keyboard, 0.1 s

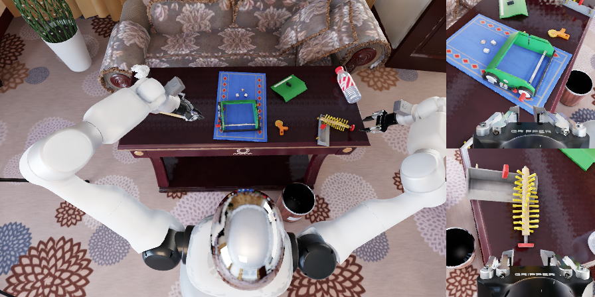R 635 988 628, -35 88 34, 26 -25 93, 44. L -86 882 607, 50 82 28, 48 0 -88, 23. Camera 1054, 0 89 46, 100 -1 0

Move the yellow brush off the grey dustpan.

R> a3 f9 w3
